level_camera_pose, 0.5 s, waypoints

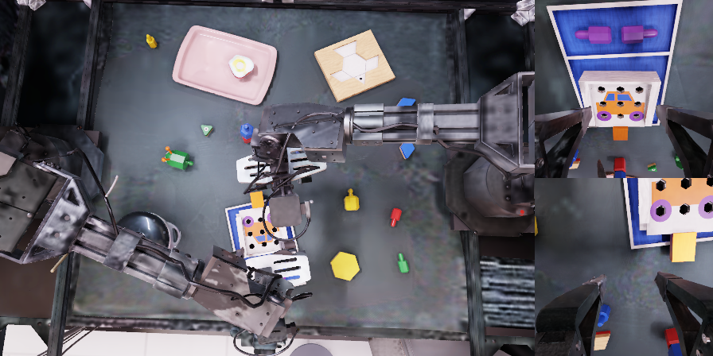R 34 636 91, 12 96 -25, -99 9 -12, 47. L -11 639 -40, -5 96 26, -98 -1 -17, 69. Camera 708, 0 99 15, 100 0 0
R508659273512596475401509488047 L497660240495596526402499483069

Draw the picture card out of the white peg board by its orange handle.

R497659271507597475401503484048 L498658240496597526401501483069
